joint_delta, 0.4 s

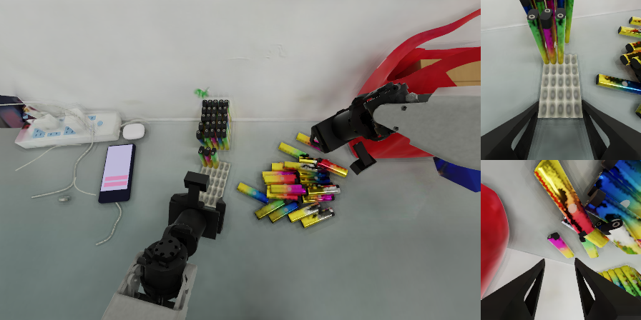R joints -57 -48 90 95 88 41 28, 579 -153 52, 33 18 -93, -49 87 -1, 50. L joints -25 8 -11 -113 2 41 -1, 431 135 13, 70 -15 -70, -22 -97 -1, 69. Camera 287 50 532, 43 0 -90, -1 -100 -1

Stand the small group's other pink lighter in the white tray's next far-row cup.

R495508517486506485489501 L500499500500501506501496
